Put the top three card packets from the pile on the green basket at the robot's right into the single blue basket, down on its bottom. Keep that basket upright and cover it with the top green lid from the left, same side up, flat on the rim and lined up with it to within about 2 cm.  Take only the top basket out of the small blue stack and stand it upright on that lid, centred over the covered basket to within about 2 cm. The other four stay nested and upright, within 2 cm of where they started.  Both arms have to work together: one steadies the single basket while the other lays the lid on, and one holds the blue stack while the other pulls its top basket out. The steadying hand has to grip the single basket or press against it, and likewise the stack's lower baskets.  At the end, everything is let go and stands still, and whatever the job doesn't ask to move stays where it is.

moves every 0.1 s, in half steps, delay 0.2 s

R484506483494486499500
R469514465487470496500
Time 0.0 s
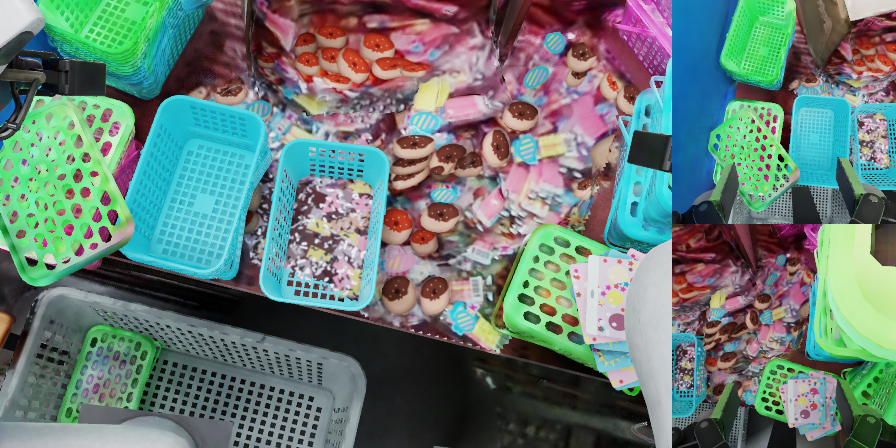C574 R579647310504589546599503486088e547602164 L435644329505588547599501488087e436600179

R454518450483458495500
R444514441481450496500
R443510438483448497500
R445506437485446497500
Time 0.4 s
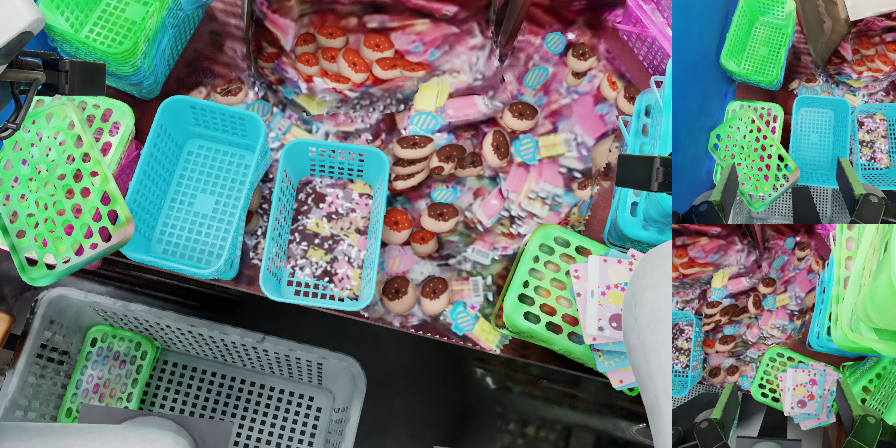C574 R576650306500592540600500498088e548602163 L435644329505588547599501488087e436600179

R454506440487446496500
R461508444487446494500
R470510451488446492500
R479512455490446492500
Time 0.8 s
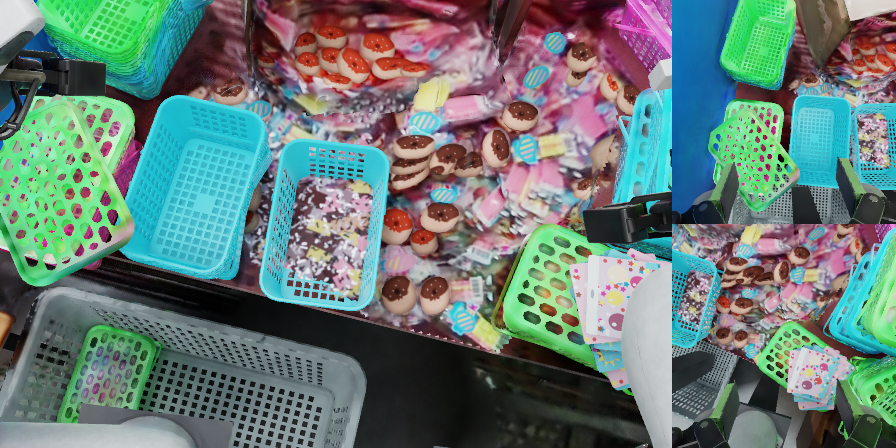C574 R568654298492595529597501524088e554605161 L435644329505588547599501488087e436600179

R487514464492444491500
R494516467495444493500
R501518473497444493500
R504520477499444494500
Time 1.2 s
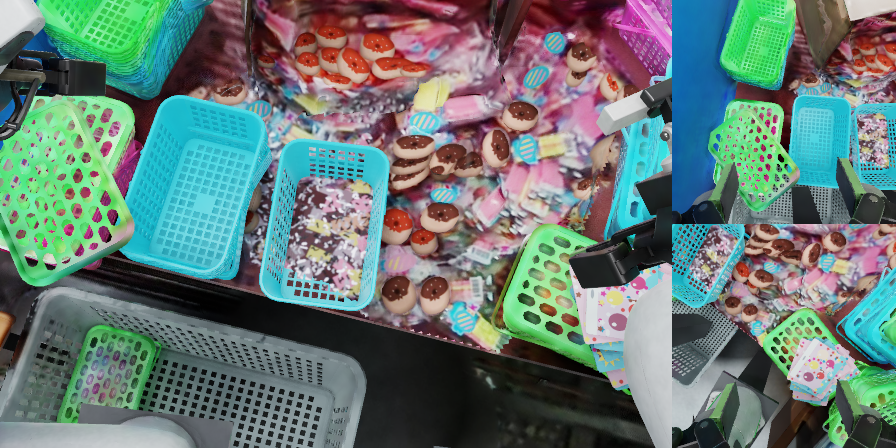C574 R564657292489597520588500548088e561606160 L435644329505588547599501488087e436600179

R506524480499444494500
R509526482499442494500
R509528482499442494500
R509528482499442494500
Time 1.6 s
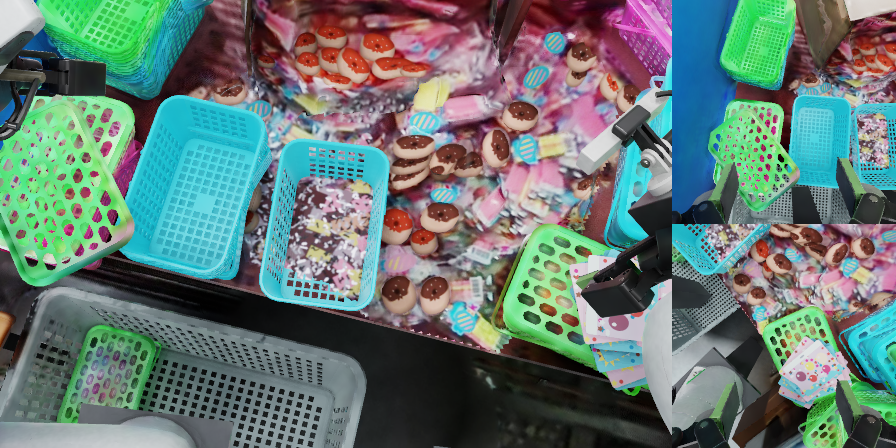C574 R565660290486598515572499570088e567607161 L435644329505588547599501488087e436600179

R507528484499442492500
R507528484499442492500
R507528484499444492500
R509528484499444492500
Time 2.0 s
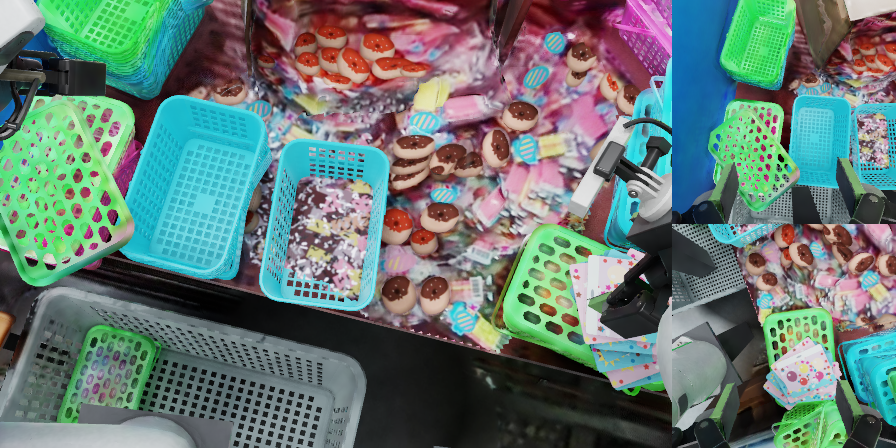C574 R566665288485598510549499587088e573607162 L435644329505588547599501488087e436600179

R512528486499444494500e561522509
R512530486499442494500e561522511
R510530488499442494500
R508528488499442494500
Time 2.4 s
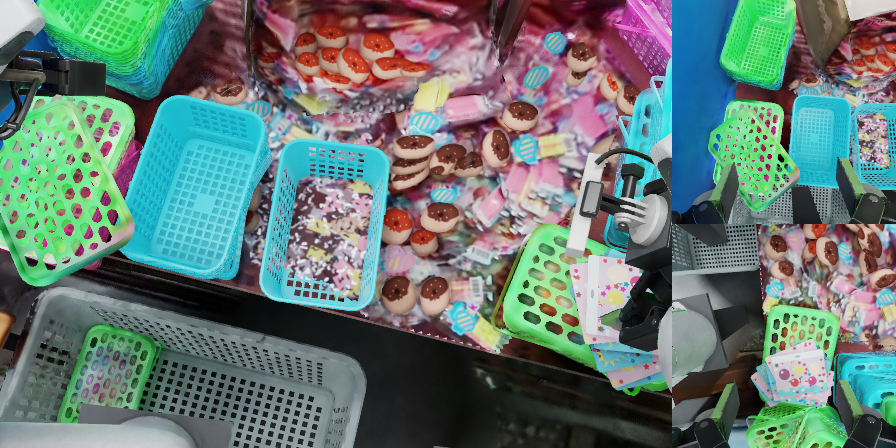C574 R568669286486599505524499597088e579608163 L435644329505588547599501488087e436600179

R510528488499442494500
R512530488501442494500
R514532489501442496500
R515532491501442496500
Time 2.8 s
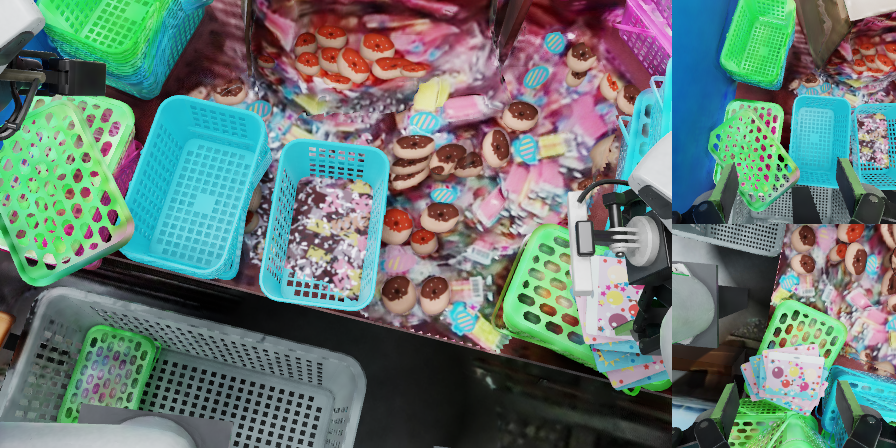C574 R569674285487599500496500600088e586609166 L435644329505588547599501488087e436600179

R515534491502442498500
R515532493502442498500e556540508
R515534493504442497500e556544508
R515532495504442499500
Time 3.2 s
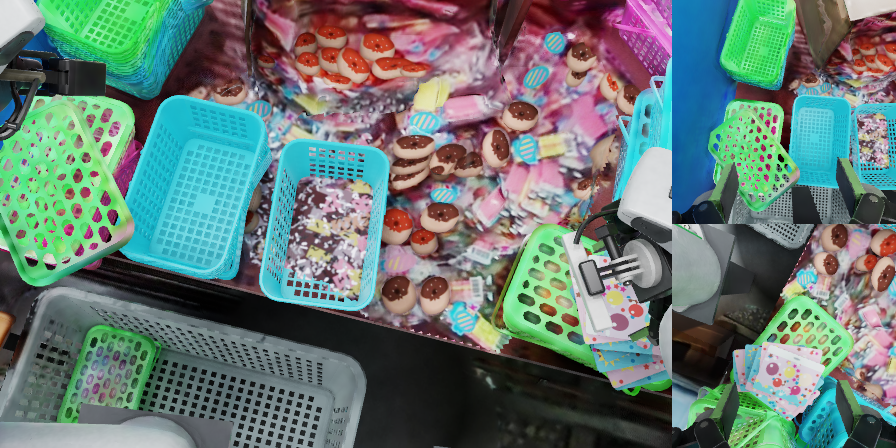C574 R572680284490599496469501595088e590610168 L435644329505588547599501488087e436600179

R513532495504442501500
R513532495504442501500
R513532495504442501500
R511532496506442501500
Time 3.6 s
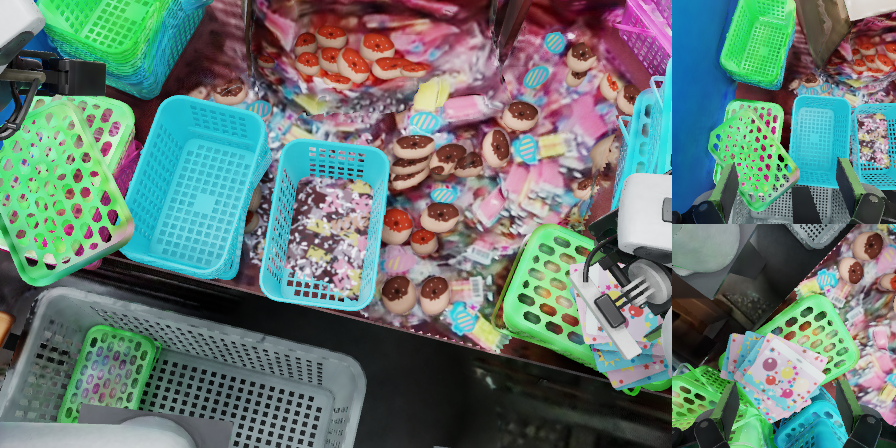C574 R575685284492599493444501583088e596612170 L435644329505588547599501488087e436600179

R511532496506442501500e549560499
R511532496506442501500e551564498
R509532496506442501500
R508530499506442501500
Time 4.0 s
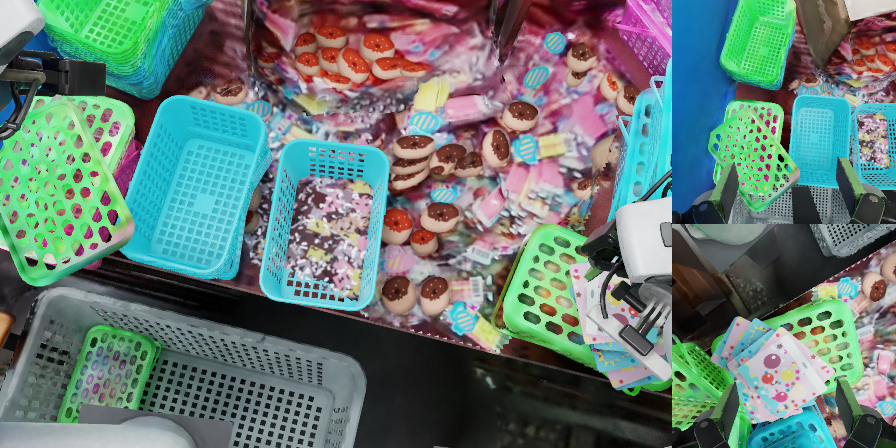C574 R578691283494599491424501564088e600614171 L435644329505588547599501488087e436600179

R508530499506442501500
R508528499506446501500
R506520499504458501500
R504516499504466499500
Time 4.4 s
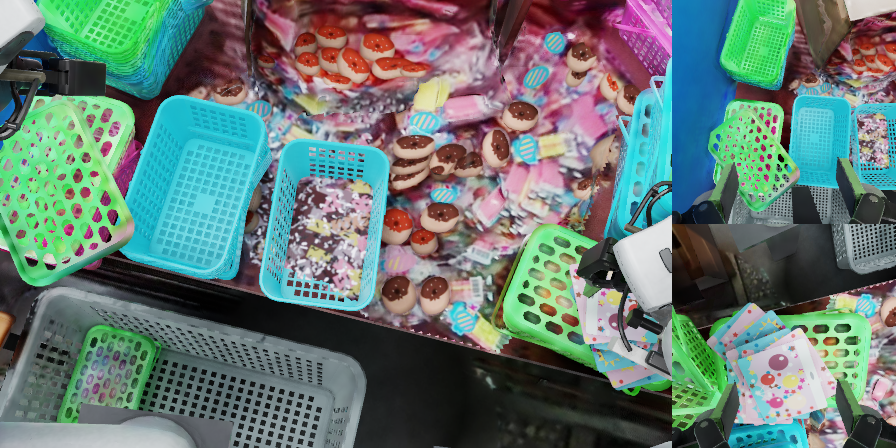C574 R581696283496599490409500541088e604618172 L435644329505588547599501488087e436600179

R502514502504470499500e536564497
R502514502506470499500e538570499
R498510502506476501500
R494510503507480503500
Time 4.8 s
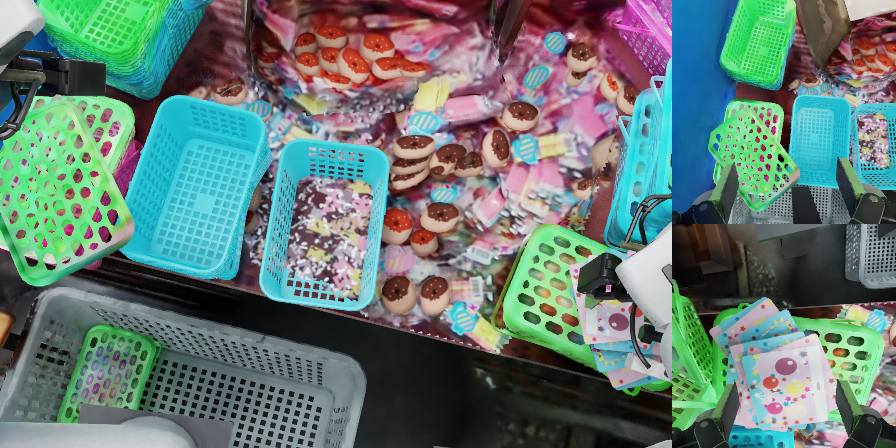C574 R583700282498599489403501526088e606621172 L435644329505588547599501488087e436600179

R496510503506484501500
R498508502506486499500e528566495
R498504502504490499500e526560497
R494500503504492499500
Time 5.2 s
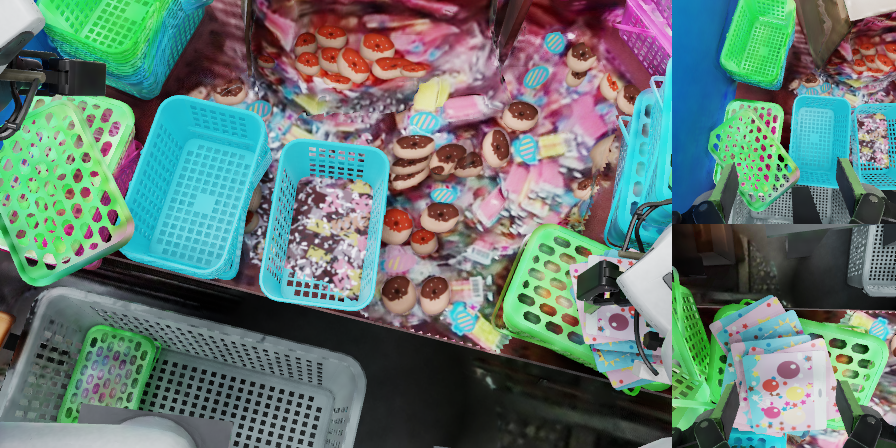C574 R583702282498599489402500518088e609625172 L435644329505588547599501488087e436600179

R493498505506494501500
R495496507506496501500
R497496505506496499500
R499496504504496499500
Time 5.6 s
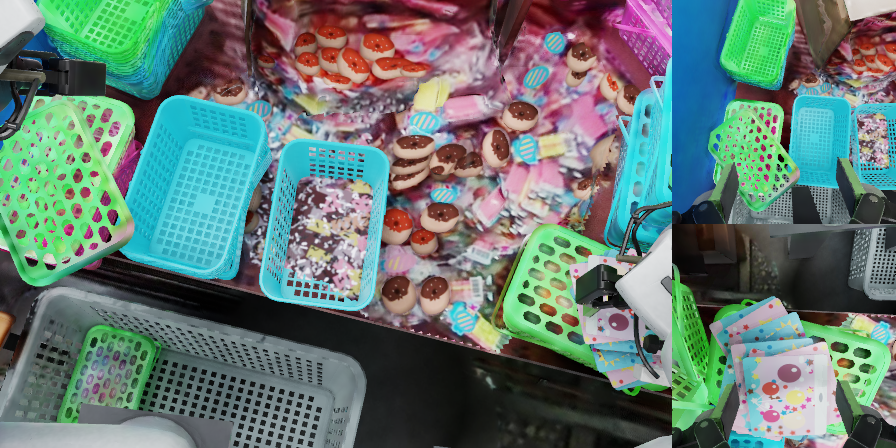C574 R583703282498599489401500516088e610627172 L435644329505588547599501488087e436600179

R499498504504496499500
R499498504504496499500
R499496504504496499500
R499496504506496499500
R499496504506496499500
R499496504506496499500
R499496504504496499500
R499496504504496499500
R495496505
R495498505
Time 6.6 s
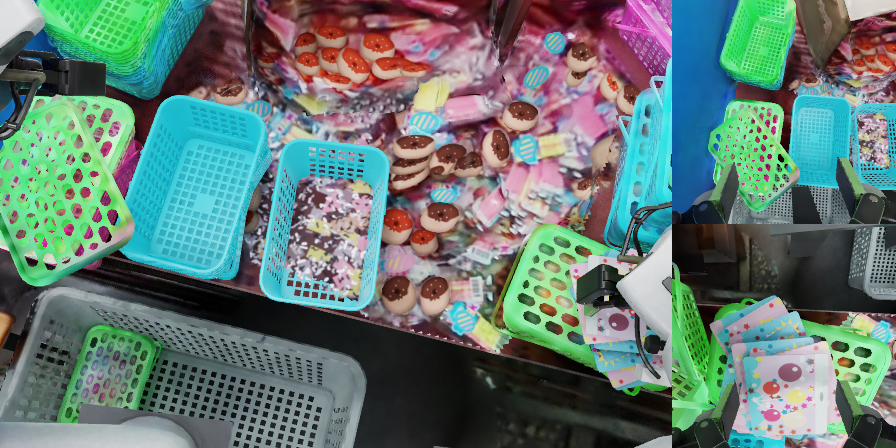C574 R583703282498599489401500516088e610628172 L435644329505588547599501488087e436600179

R496498503
R496498503
R496498503
R497498505
R497498505
R497498505
R496498503
R496498503
R494498503
